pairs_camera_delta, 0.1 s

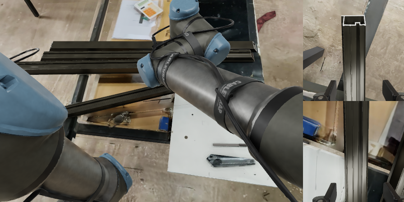R 109 -94 811, 7 46 88, -23 -85 47, 69. L -433 32 782, 7 46 88, -22 -86 47, 70. Camera 751, -6 -46 -89

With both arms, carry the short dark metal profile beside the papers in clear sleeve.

R: grip=+1 | L: position x=+0 y=+5 z=-3 rotation rx=+0.1 ry=-0.3 rz=-0.5 grip=+1
